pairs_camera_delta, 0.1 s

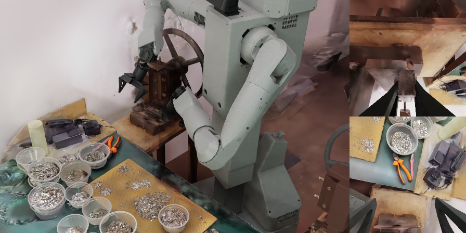R -212 -95 1978, -47 85 26, -80 -53 27, 87. L -51 7 2140, -40 49 77, -65 43 -62, 21. Camera 1317, 0 -82 -57

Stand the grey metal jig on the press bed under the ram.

R: position x=+1 y=+2 z=+1 grip=+1 | L: position x=-16 y=-8 z=+11 rotation rx=+0.2 ry=+0.5 rz=-0.2 grip=-21
